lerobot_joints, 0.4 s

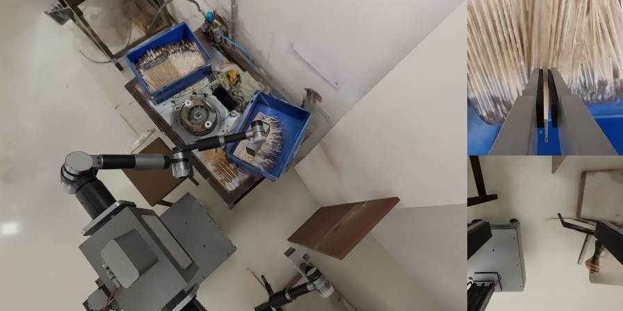R joints 121 -73 -83 -105 16 136 -3, 398 -429 127, 1 0 -100, -1 -100 0, 82. L joints -137 -114 112 -50 -6 96 -140, 651 88 98, 4 -14 -99, 95 30 0, 3. Camera 307 -102 1459, 15 18 -97, 75 -66 0
{"right_j1.pos": 120.8, "right_j2.pos": -73.3, "right_j3.pos": -83.0, "right_j4.pos": -104.6, "right_j5.pos": 15.6, "right_j6.pos": 136.3, "right_j7.pos": -2.9, "right_grip.pos": 100, "left_j1.pos": -137.3, "left_j2.pos": -113.5, "left_j3.pos": 111.9, "left_j4.pos": -50.3, "left_j5.pos": -6.5, "left_j6.pos": 95.5, "left_j7.pos": -140.5, "left_grip.pos": 4}

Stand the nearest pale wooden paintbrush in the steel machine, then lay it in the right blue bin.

{"right_j1.pos": 120.8, "right_j2.pos": -73.3, "right_j3.pos": -83.0, "right_j4.pos": -104.6, "right_j5.pos": 15.6, "right_j6.pos": 136.3, "right_j7.pos": -2.9, "right_grip.pos": 100, "left_j1.pos": -136.1, "left_j2.pos": -110.8, "left_j3.pos": 118.4, "left_j4.pos": -47.8, "left_j5.pos": -12.0, "left_j6.pos": 90.1, "left_j7.pos": -143.9, "left_grip.pos": 1}
